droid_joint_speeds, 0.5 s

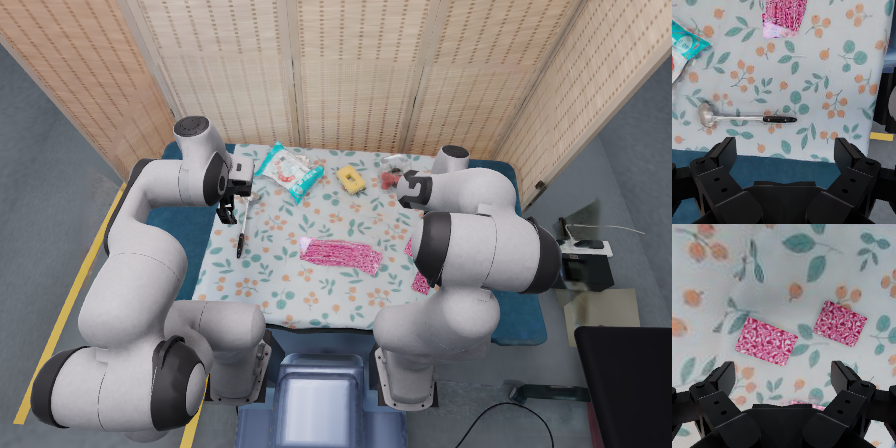R joints -6 -4 -5 -150 -1 135 38, 370 -319 128, -20 3 -98, -98 3 20, 85. L joints -1 -42 1 -154 -1 114 45, 330 249 315, 2 -2 -100, -100 -1 -2, 85. Camera -179 -42 1205, 46 1 -89, 3 -100 0

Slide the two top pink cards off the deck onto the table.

[0.00, 0.00, -0.01, 0.00, 0.00, 0.00, 0.00, 0.00, 0.00, 0.00, 0.00, 0.00, 0.00, 0.00, 0.00, 0.00]
